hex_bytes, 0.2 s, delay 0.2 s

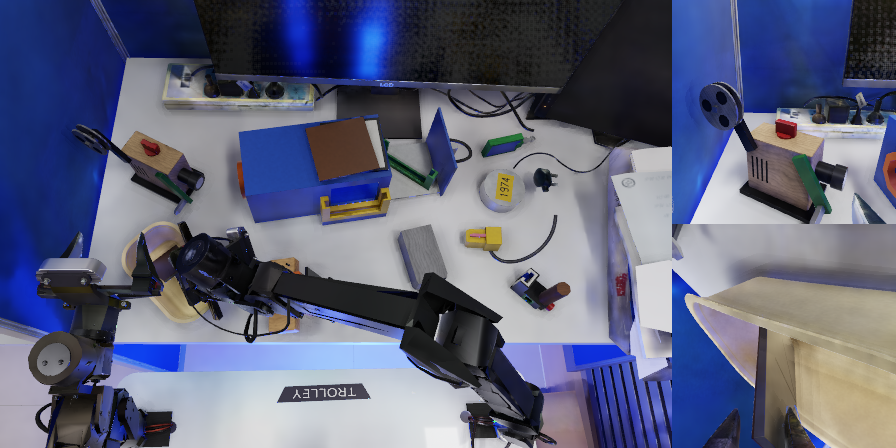R -241 778 231, -70 63 34, 24 66 -71, 23. L -313 684 240, 0 1 100, 100 0 0, 88. Camera 856, 2 93 37, 100 -3 0

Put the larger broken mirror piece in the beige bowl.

80E80874C7F48087FFBAF800800800800800800000
